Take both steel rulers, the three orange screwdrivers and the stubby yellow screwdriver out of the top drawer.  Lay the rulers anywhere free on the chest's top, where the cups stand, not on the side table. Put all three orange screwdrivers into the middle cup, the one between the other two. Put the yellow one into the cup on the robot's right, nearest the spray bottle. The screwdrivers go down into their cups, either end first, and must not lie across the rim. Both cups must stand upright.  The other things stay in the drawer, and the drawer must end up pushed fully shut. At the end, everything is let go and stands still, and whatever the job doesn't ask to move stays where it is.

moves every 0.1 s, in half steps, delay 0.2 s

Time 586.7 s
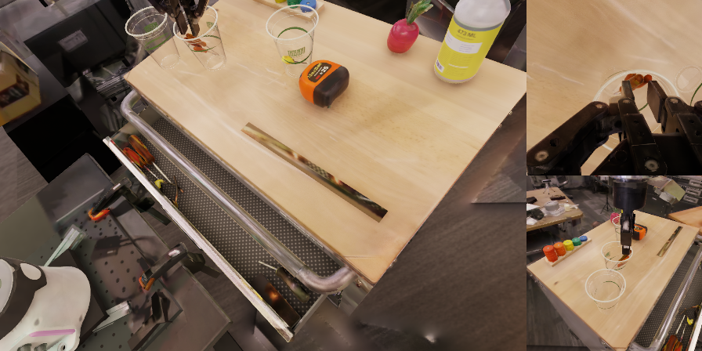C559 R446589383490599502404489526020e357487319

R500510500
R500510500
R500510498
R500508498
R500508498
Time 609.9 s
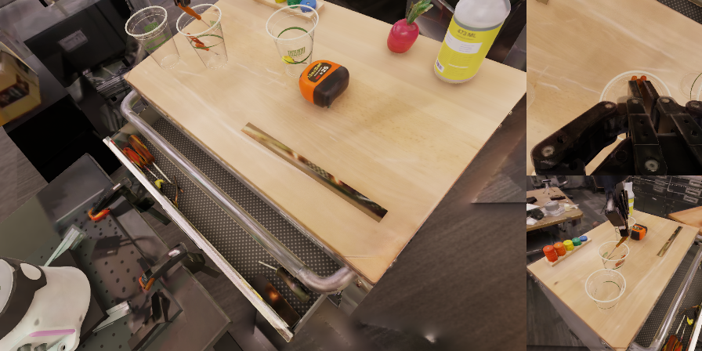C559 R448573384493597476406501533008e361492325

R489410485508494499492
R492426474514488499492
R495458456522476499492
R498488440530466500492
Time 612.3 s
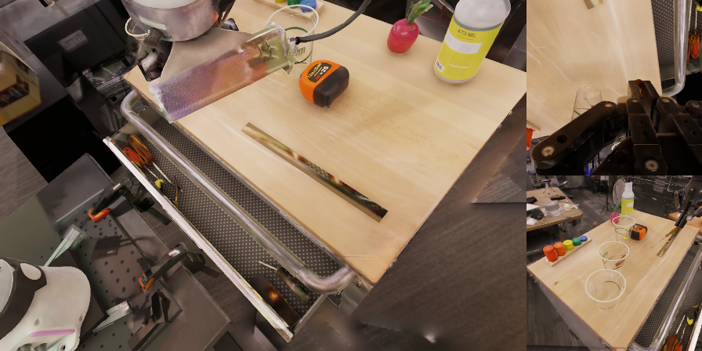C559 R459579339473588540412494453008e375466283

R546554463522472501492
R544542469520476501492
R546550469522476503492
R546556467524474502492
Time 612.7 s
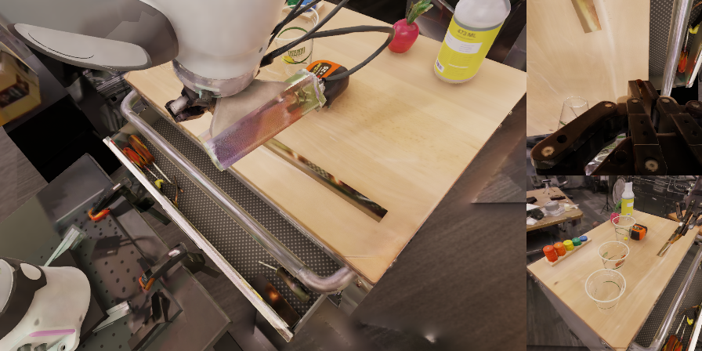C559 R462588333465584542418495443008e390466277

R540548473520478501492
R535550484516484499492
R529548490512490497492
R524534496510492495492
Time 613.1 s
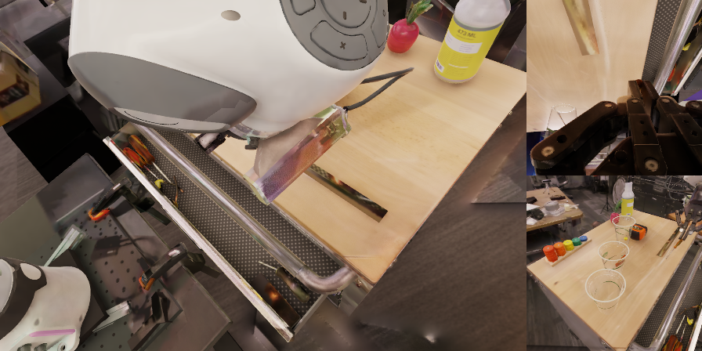C559 R465596328457579544425496434008e405470268

R520532497508494493492
R518530497506494494492
R516530495503494492492
R516522495503494492492
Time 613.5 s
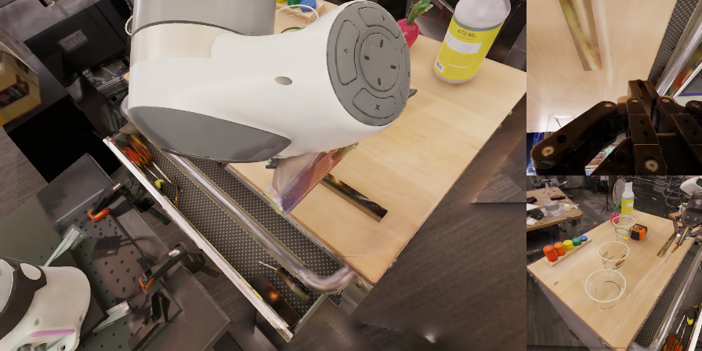C559 R466602328454576546427497432008e414473263

R516520495503496492492
R516518495503496492492
R514520493503496492492
R514520493501494492492
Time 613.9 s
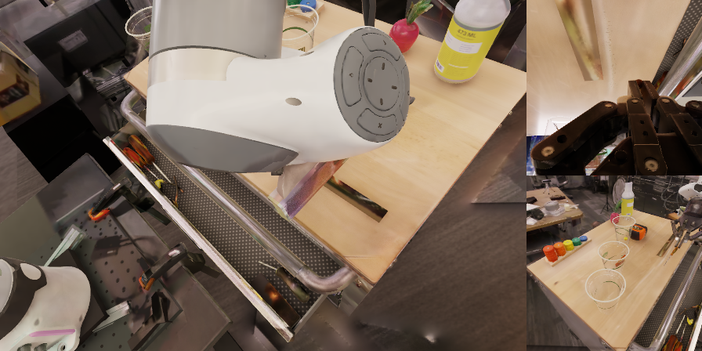C559 R467606328454576546428498431008e417475262

R514522493502494494492
R514520495502496494492
R514514495501496492492
R514510495501496492492
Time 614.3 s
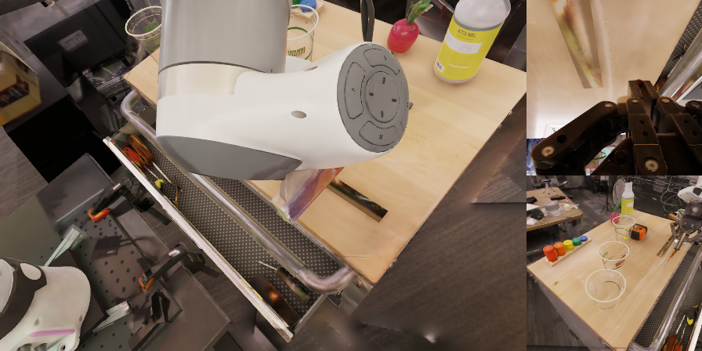C559 R467609327453575546428498430008e419477261

R514504493501496492492
R514502493501496492492
R514502493501498492492
R514502493501498492492
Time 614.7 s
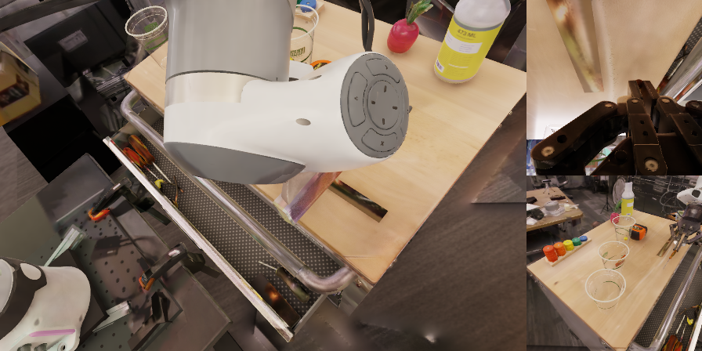C559 R467610328453575546428498430008e421478260

R510500493499498492492
R506498496
R502494498
R500492498
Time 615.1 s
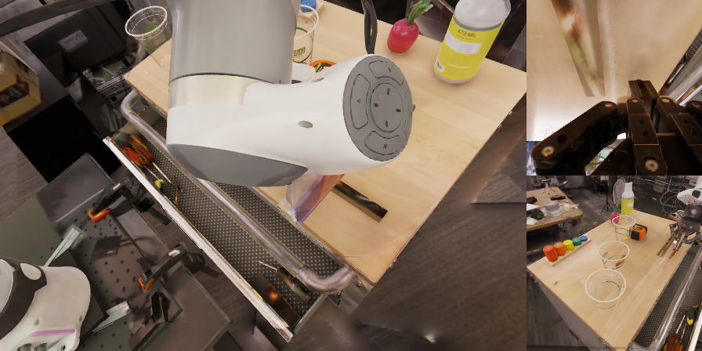C559 R468611327454576546430500429008e421478260

R498492498
R496494500
R494498498
R492500499
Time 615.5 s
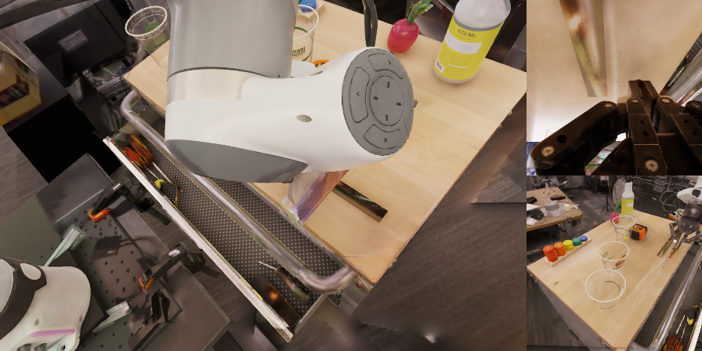C559 R469610327455577545430501429008e420477261

R492502499
R494502498
R496502498
hold
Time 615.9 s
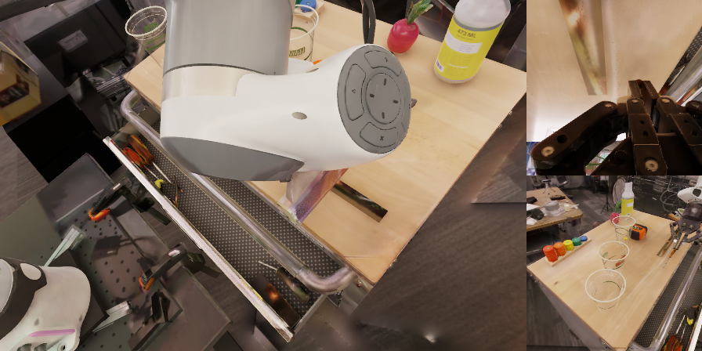C559 R469610327455577545429501429008e420477262

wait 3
R502502500
R502506500
R502508500
R502512500
R502514502
R502516502
R502514504
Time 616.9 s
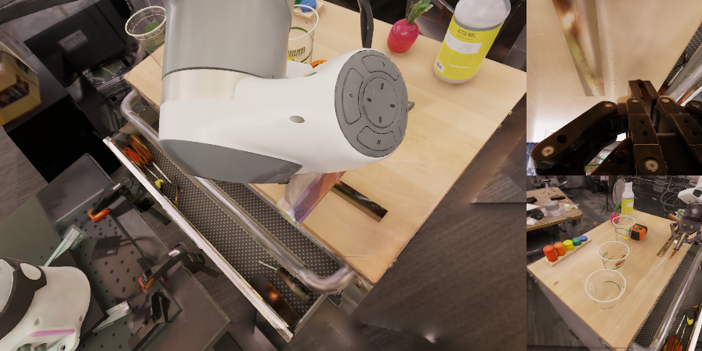C559 R468610327455577545429501429008e419477262

R502514504
R502512504
R502512504
R502512504
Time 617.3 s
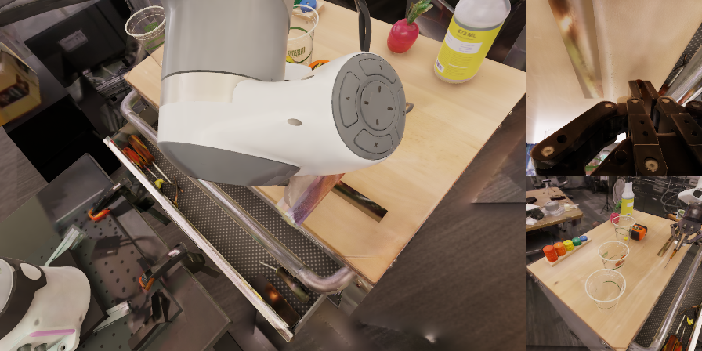C559 R468611326456577545429501429008e420477261

R502510506
R502510506
R502508504
R502506504
R504502502
R504500500
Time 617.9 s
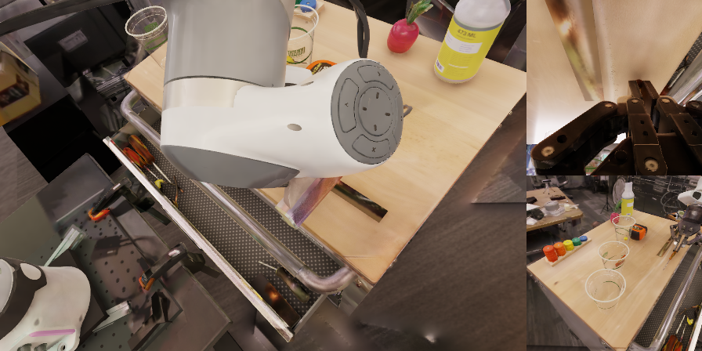C559 R468612327455577546429501430008e420477261

R504500500
R504500500
R504500500
hold
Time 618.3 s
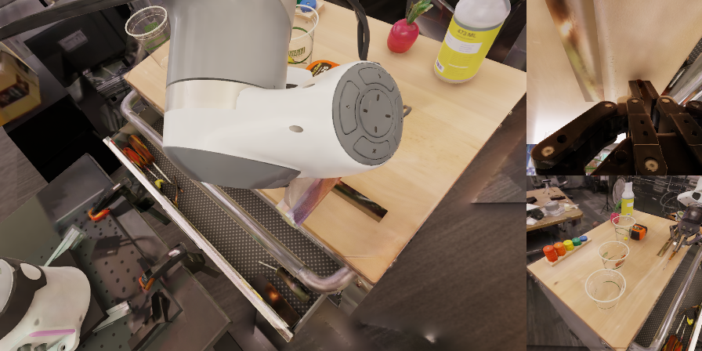C559 R468612327455577546429501429008e421478261

hold
hold
hold
R500498498500500502514
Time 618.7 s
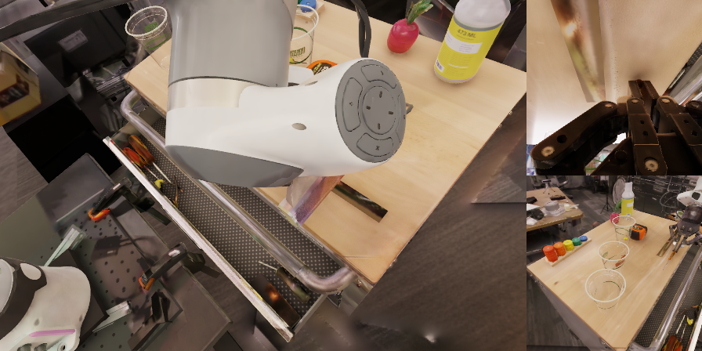C559 R468612327455577546430501429008e421478261

hold
hold
R498498500500500502494
R496498502500500502489
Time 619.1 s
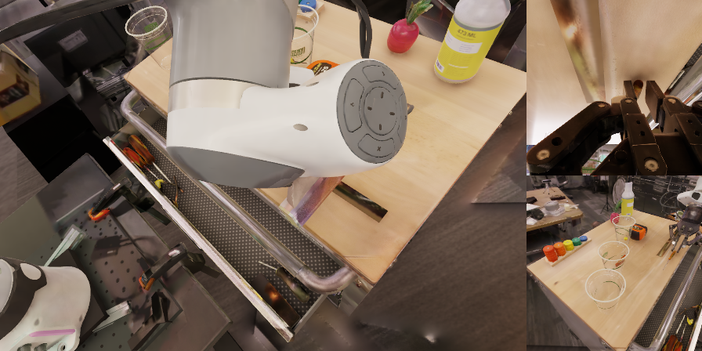C559 R469613327455577546430501429020e421478261

R496496502500500502492
R496496500
R498496500
R498496500
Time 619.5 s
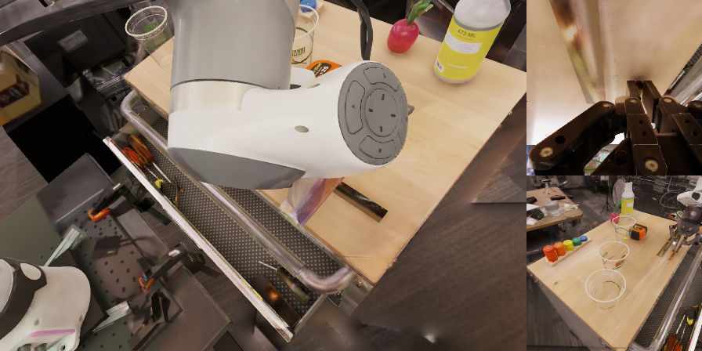C559 R469613327455577546430501429011e422478261

R498496500
hold
hold
hold
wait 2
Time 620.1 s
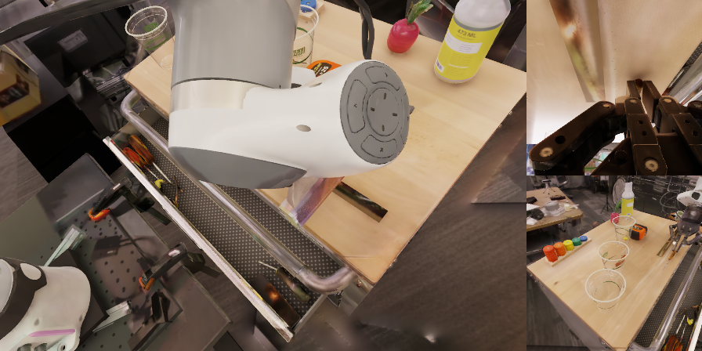C559 R468612327455577546430501429011e422478261

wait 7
R500500500500500500506
R500500500500500500506
R500500500500500500505
hold
hold
hold
